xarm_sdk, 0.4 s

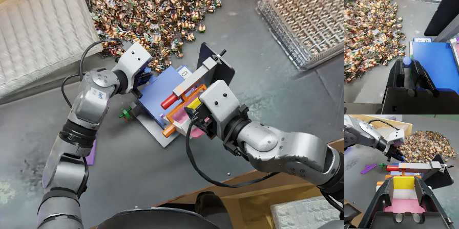R 288 -43 191, 61 58 -54, 69 -72 1, 40. L 404 69 82, 53 -51 -68, -72 -69 -5, 16. Camera 107 3 718, 28 0 -96, 2 -100 0
right.set_servo_cartesian([287.6, -43.2, 191.4, 178.5, -57.1, 45.2])
right.set_gripper_position(426)
left.set_servo_cartesian([404.4, 69.2, 81.7, -176.2, -47.4, -49.0])
left.set_gripper_position(171)

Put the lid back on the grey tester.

right.set_servo_cartesian([287.5, -42.9, 191.4, 178.4, -57.1, 45.4])
right.set_gripper_position(0)
left.set_servo_cartesian([396.7, 62.1, 78.1, -178.2, -47.8, -47.4])
left.set_gripper_position(0)
